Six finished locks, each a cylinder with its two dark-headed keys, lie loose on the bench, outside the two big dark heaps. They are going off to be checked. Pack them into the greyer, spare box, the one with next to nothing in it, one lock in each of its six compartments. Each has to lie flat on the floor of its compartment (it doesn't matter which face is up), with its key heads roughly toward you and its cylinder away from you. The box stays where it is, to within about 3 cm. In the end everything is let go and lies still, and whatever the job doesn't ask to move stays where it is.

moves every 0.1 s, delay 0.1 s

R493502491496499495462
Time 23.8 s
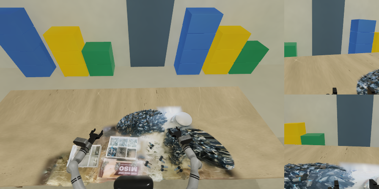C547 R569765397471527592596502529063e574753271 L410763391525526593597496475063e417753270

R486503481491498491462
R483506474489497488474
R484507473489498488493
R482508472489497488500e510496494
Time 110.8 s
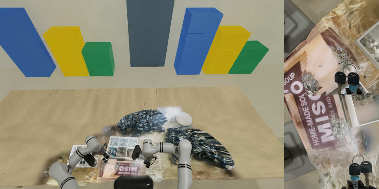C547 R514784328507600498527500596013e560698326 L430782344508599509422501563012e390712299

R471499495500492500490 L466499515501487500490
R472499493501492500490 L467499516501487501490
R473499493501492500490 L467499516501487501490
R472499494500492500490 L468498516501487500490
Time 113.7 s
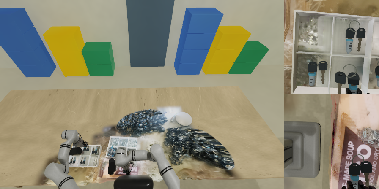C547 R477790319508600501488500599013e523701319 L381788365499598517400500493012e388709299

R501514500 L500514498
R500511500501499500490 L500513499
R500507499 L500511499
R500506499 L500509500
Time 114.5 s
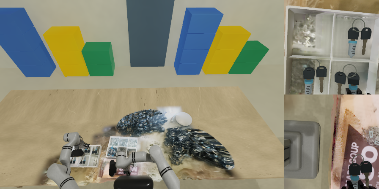C547 R477797319508600501487500599013e522704319 L381796365499599517400500492012e389712298

L500507500
L500506500
L500502500
hold
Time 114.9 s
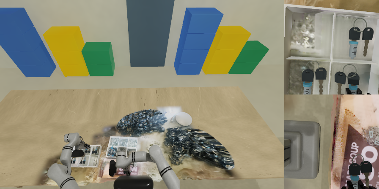C547 R477797319508600501487500599013e522703319 L381798365499599517400500492012e390713298

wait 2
R499500501500500500514 L501500500500500500514
R499500501500500500514 L501500500500500500509
R500499501501500500511 L500500500500500499506
hold
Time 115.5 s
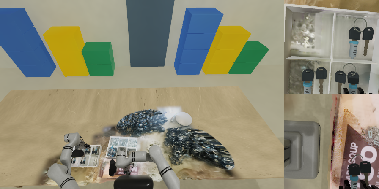C547 R478797319508600501488500599024e522703319 L381798365499599517400500493021e390713298

R499489501 L500487501
R499480501 L501475501
R501473500500500500538 L502468499500505501505
R504471501500500500538 L506468496499510501505
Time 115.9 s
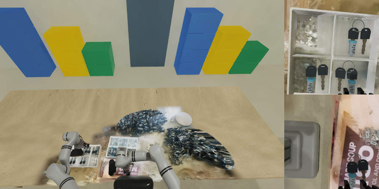C547 R477791319508600502487499599036e523699320 L382791364500599517400501495021e388710298

R507471502500500500526 L514472492499511501500
R510471503500500500508 L520477490499511501500
R515474504 L525486485499512500500
R518476505 L526490484499512500500
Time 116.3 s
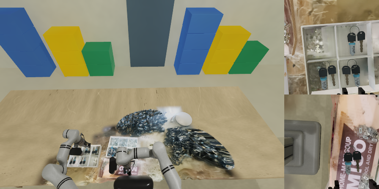C547 R481780320508600502486499599062e527693322 L391781361501599516401499512024e386707297

R523482505 L527495483498512501500
R526486506 L527497484498512501500
R529490506 L528499483499512500500
R529493506 L530501482499512500500
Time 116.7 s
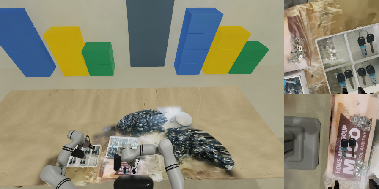C547 R489774322508600502486499599062e534689324 L401779356503599514404499527024e385707295

R530496507 L530502482498512500500
R530498507 L530502483498513500500
R531499506 L530501484499513500500
R531500506 L531500484499513500500
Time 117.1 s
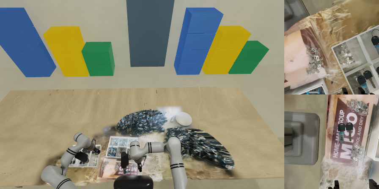C547 R502773325508600502486499599062e547688326 L415780349505599512411499546024e386709295

R531500506 L531500484499513500500
R530500506 L531500484499512500500
R530500506 L531501484499512500500
R530500506 L531500485499513500500
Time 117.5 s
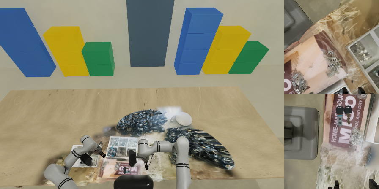C547 R513772328508600502486499599062e559688326 L428780343506599510421499561024e388711298

R530500506 L531500485499513500500
R530501506 L531500484499513500500
R530501506 L531500484499513499500
R530501506 L531500484499513499500
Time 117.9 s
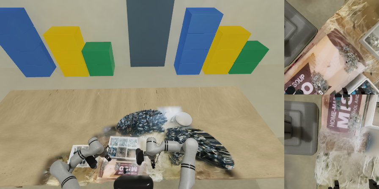C547 R525773331508600502486500599062e570688323 L441780337508599508433500574025e393712302

R529501506 L531500484499513500500
R529502505 L532500484500513500500
R525503505 L532500484500513499500
R522504504 L531500485499513499500
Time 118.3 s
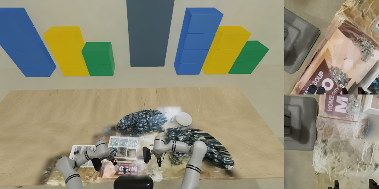C547 R535773333508600502486500599062e579688320 L454780331510599506447500585025e400713307

R516506502 L531500485499513500500
R513507501 L531500484500513500500
R508509500 L531500484500513499500
R505509499 L528501486500512499500
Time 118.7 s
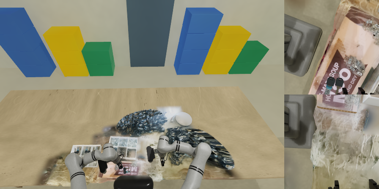C547 R540775335507600502487499599062e583688318 L465780326512599504461501592025e407714311

R502506498 L519501491500508500500
R501503498 L516501492500507500500
R501502498e501506500 L515502492500508499500
R501501498e501506500 L515502492500508499500
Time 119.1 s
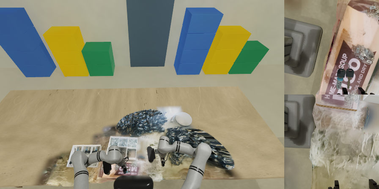C547 R540777335508600502487499599062e584690318 L473780321513599503474501597025e414715314

R501501498 L509501496500504500500
R501501498 L508502497500505500500
R501501499 L507504497500506499500
L508504497500507499500
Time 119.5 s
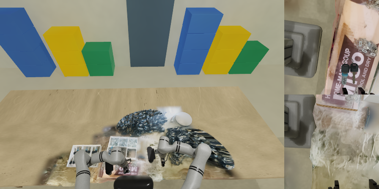C547 R540777334508600502487499599062e584691318 L476781320513599502481500598025e416715315

L506504497500506500500
L504505498
L502506499
L501507500
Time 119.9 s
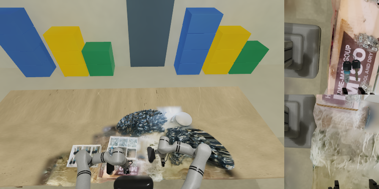C547 R540777334508600501487500599062e584691318 L478783319514599502487500599025e418716315

L501505500
L500502499
hold
hold
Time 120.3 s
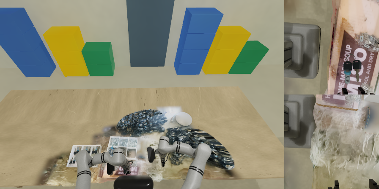C547 R540777334508600501487500599062e584691318 L479784319514599502487500599025e417717315

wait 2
L498509499
L496517499
L497513499
L498511499
L499513499
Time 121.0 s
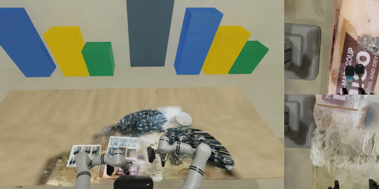C547 R540777334508600501487500599062e584691318 L477789319514599502487500599025e416720313

L499513499
L500510500
L500508500
L501508500
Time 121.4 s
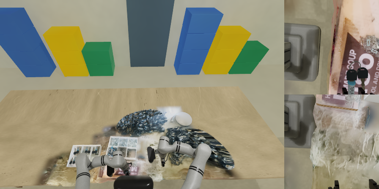C547 R540777334508600501487500599062e584691318 L477794319514599502487500599025e415722311

L501506500
L500505500
L500506500
L500506500
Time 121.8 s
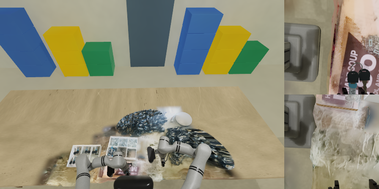C547 R540777334508600501487500599062e584691318 L477796319514599502487500599025e415723311

L501503499499500499476
L501501500500500499476
L500500500500499500486
L500500500500500500489
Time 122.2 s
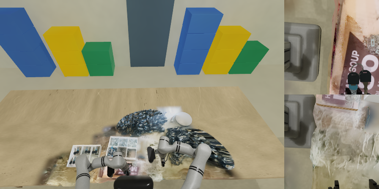C547 R540777334508600501487500599062e584691318 L477797318514599501487501599013e414724310

L500500500500500500488
L500500500500500500488
L499488501500497500490
L498475501500494501490
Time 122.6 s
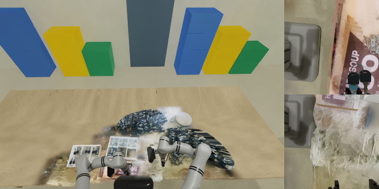C547 R540777334508600501487500599062e584691318 L477796318514599501485501599013e414723311

L490470505500490501490
L482472508500487501490
L473479511500484502490
L469485512500484502490
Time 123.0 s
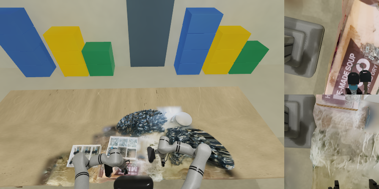C547 R540777334508600501487500599062e584691318 L473786320513599502470502595013e412719312

L466491513500484502490
L465494513500484501490
L465497513500484501490
L464499513500484501490
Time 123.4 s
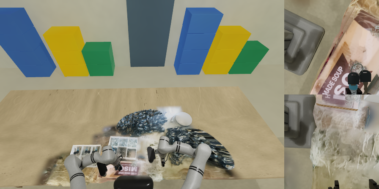C547 R540777334508600501487500599062e584691318 L458782325510599505447501585013e402716308

L464500513500484501490
L464500512500483501490
L465500512500483501490
L465500513500484500490
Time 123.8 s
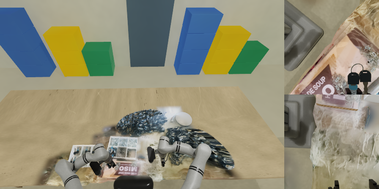C547 R540777334508600501487500599062e584691318 L446782329508599507431501572013e394715302

L465500514500484500490
L465500513501483501490
L466499513501483501490
L465499513501484500490
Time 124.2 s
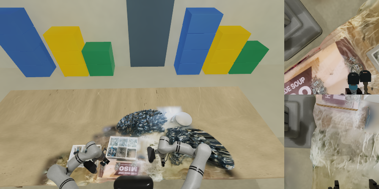C547 R540777334508600501487500599062e584691318 L432782334506599509416500555013e388714296

L465500513501484500490
L464500512501484500490
L465500513501483500490
L467501512501484500490
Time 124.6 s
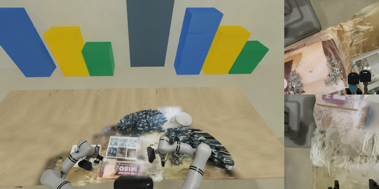C547 R540777334508600501487500599062e584691318 L416782339504599511405500531013e383713290

L479501508501491500490
L483502506501492500490
L483503507501490500490
L482503506501490500490
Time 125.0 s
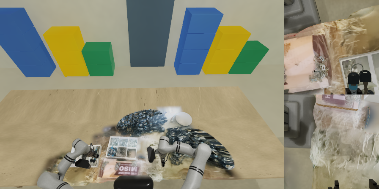C547 R540777334508600501487500599062e584691318 L408783342502599512401500517013e382713288

L489501504501494500490
L491503503501493500490
L492505504501492500490
L493506503500492500490
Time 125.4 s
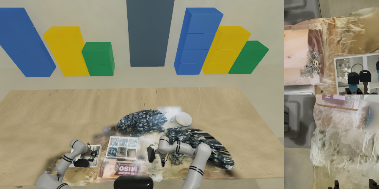C547 R540777334508600501487500599062e584691318 L405784343501599514400500508013e381713286

L496505502500493499490
L498506501501496499490
L499507500
L500507500
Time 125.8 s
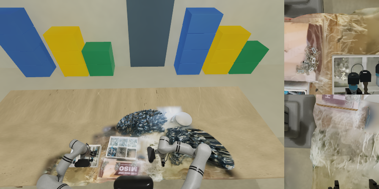C547 R540777334508600501487500599062e584691318 L403787344501599514400501500013e381715286

L500505500
L501502500
hold
hold
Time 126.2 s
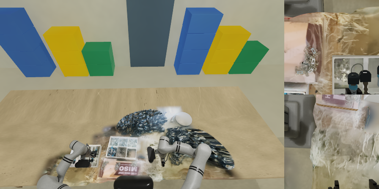C547 R540777334508600501487500599062e584691318 L403788344501599514400501500013e382716285

hold
L501506500500499501490
L501512501
L501515501
L500515500
L500512499
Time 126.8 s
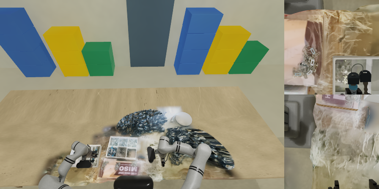C547 R540777334508600501487500599062e584691318 L403793344500599514400500499013e382718285

L500510500
L500509500
L500508500
L500506500
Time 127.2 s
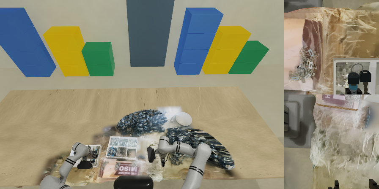C547 R540777334508600501487500599062e584691318 L403797344500599514400500499013e383720284

L500506500
L500507500
L500506500
L500503500
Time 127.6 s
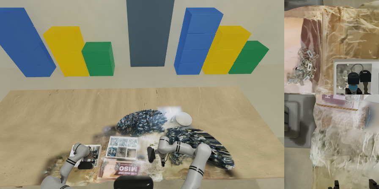C547 R540777334508600501487500599062e584691318 L403799344500599514400500499013e383721284

hold
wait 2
L500500500500500500514
L500500500500500500508
L500500500500500500506
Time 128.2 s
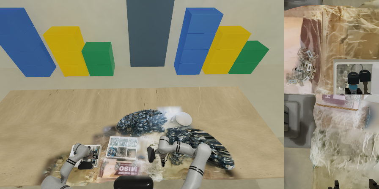C547 R540777334508600501487500599062e584691318 L403799344500599514400500499017e384721284

hold
L500488500
L500477500
L498468500
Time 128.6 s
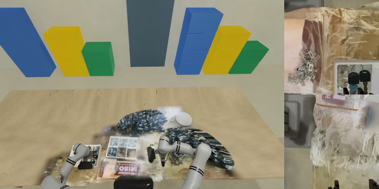C547 R540777334508600501487500599062e584691318 L404795344500599514400501499021e383719284

L498467497
L498466494500500500540
L499467492500501500540
L498467491500501501531
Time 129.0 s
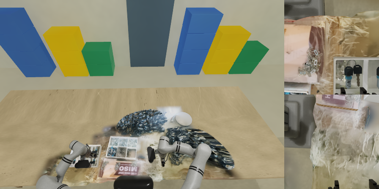C547 R540777334508600501487500599062e584691318 L404783341501599514400501499051e380713285

L498467490500500501512
L498479495
L498493499
hold
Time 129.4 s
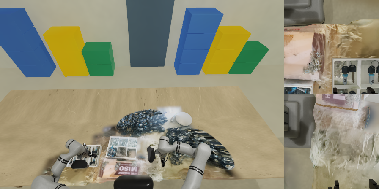C547 R540777334508600501487500599062e584691318 L404775339501599514400501499062e379709284

hold
hold
hold
hold
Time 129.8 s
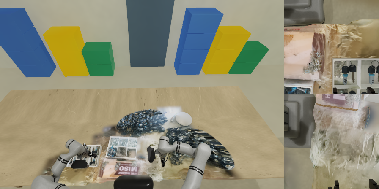C547 R540777334508600501487500599062e584691318 L404775339500599514400501499062e379709284

hold
hold
hold
hold
